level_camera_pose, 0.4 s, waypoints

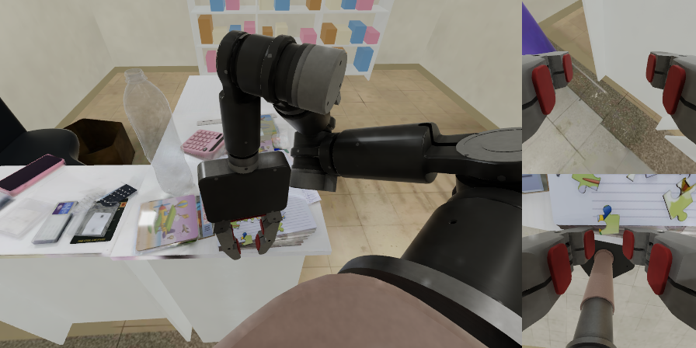R -27 520 285, 0 100 0, 98 0 19, 44. L -715 757 87, -50 68 54, 74 2 67, 105. Base. Head -44 45. Camera 532, 0 70 71, 100 0 0
R493630321500600500598500519044 L321689272450568554574502567105 B500500500 E500500

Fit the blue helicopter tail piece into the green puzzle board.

R493630321500600500598500519043 L321689272450567554574502567106 E501500
